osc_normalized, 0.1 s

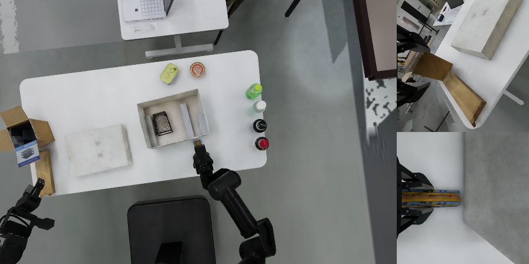R 432 -257 16, 45 6 -89, 13 -99 0, 38. L 394 458 184, 70 3 -71, -40 85 -35, 60. Camera 470 -233 1366, 6 -2 -100, -11 -99 1

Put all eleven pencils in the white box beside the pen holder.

[-0.004, 0.000, 0.007, 0.000, 0.000, 0.000, 0.35, 0.000, 0.000, 0.000, 0.000, 0.000, 0.000, -0.12]
